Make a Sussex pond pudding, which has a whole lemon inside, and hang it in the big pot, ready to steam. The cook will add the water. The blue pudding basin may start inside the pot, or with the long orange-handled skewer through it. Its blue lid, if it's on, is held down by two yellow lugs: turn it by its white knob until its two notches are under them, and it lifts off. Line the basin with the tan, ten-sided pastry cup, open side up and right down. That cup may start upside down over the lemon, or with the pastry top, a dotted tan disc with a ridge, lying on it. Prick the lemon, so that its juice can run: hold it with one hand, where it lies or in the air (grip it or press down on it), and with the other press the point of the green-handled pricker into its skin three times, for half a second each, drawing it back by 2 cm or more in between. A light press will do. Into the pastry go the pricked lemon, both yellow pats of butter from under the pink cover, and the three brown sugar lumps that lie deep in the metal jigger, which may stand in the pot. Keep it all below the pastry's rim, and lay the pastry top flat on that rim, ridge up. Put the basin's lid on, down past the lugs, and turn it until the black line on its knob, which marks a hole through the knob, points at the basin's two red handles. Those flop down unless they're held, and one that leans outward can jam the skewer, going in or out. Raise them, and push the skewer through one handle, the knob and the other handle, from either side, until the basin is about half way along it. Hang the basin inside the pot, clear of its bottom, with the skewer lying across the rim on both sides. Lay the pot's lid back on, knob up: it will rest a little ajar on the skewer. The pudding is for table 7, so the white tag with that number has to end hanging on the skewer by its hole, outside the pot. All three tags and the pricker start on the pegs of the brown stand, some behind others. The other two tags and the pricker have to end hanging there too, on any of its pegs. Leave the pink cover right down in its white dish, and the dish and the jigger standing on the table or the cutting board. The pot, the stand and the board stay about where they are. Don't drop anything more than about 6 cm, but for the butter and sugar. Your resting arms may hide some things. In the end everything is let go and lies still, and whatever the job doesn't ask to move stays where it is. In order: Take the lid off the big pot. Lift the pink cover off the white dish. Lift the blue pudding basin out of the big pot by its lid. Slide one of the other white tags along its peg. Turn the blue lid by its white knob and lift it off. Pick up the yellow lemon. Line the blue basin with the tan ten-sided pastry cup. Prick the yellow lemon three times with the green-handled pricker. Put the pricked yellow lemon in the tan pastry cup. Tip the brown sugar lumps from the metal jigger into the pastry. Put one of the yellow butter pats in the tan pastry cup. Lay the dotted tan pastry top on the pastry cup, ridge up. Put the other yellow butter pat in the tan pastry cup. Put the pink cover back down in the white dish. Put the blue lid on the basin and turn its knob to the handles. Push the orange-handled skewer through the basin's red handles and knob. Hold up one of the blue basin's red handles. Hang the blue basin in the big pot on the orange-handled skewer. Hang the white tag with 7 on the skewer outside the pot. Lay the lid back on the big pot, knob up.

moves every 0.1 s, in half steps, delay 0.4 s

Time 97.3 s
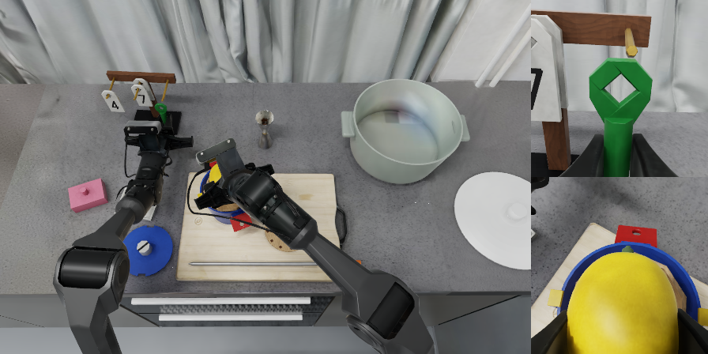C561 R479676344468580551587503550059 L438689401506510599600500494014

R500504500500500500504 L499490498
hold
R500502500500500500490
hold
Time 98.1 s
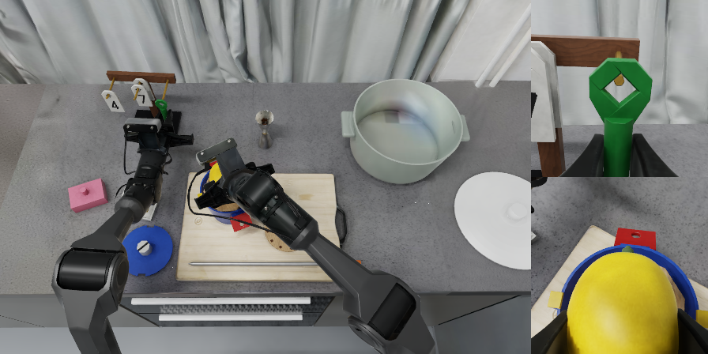C561 R479675345467579552587503550059 L439685401508507599600501492014

R497538520495502496490 L502504512
R494556523494500492504 L500504513
R495570525493500490500 L500510513
R498568522494500492500 L499518512
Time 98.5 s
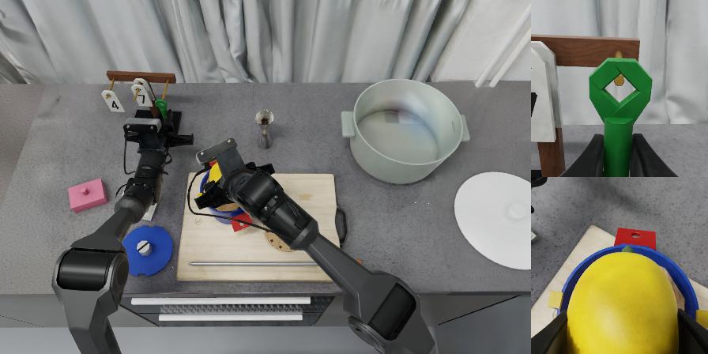C561 R479675345467579552587503550059 L439685401508507599600501492014

R498562514495500494490 L499520512494500501500
R502556508495502494490 L501522511494500501500
R504554507495502494504 L500520509
R505550506495502496500 L498520510
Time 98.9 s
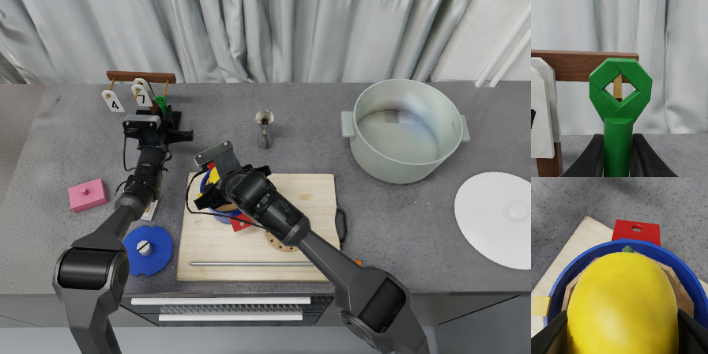C561 R478684347471582550587501550059 L440682402508504600600501492014

R505546504 L499520512
R506532503497502499490 L499520512
R506518503 L498522510
R508510503497502499504 L497520508
